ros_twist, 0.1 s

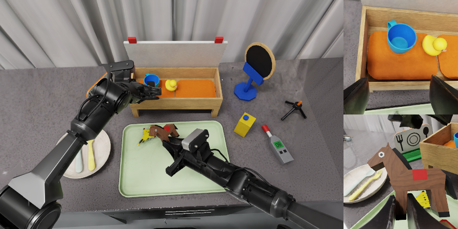R 260 7 159, 60 76 -24, 72 -65 -25, 11. L 424 92 186, 65 -15 -75, -7 -99 14, 64. Camera 4 -2 722, 53 0 -85, -2 -100 -1

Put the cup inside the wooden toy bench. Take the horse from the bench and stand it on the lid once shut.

right_twist: {linear: {x: -0.008, y: 0.108, z: -0.007}, angular: {x: 0.39, y: -0.03, z: 0.22}}
right_gripper: {position: 0.004}
left_twist: {linear: {x: -0.142, y: 0.031, z: 0.043}, angular: {x: -0.28, y: 0.13, z: -0.20}}
left_gripper: {position: 0.059}
